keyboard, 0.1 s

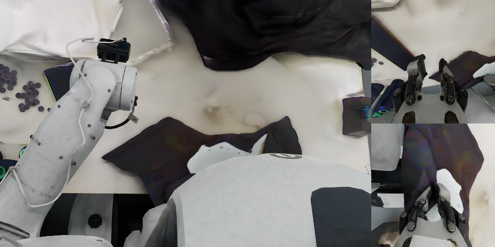R 290 820 12, -67 74 6, -6 -14 99, 9. L 40 779 193, 14 98 15, 99 -12 -11, 31. Camera 858, 26 95 18, 96 -26 0

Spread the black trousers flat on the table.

R> x9 L> a7 s6 k1 q4 j1 z2
